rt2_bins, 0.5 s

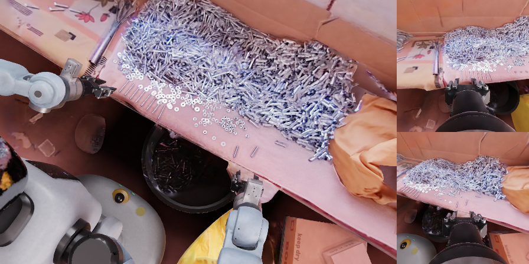R 398 -398 129, 58 19 -80, 28 -96 -2, 46. L 429 159 123, 55 -7 -83, -8 -100 3, 46. Camera 134 -373 1231, 26 16 -95, 51 -86 0

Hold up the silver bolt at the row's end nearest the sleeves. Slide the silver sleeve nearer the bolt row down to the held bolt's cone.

0 139 148 111 124 136 122 170 126 78 111 130 140 140 170
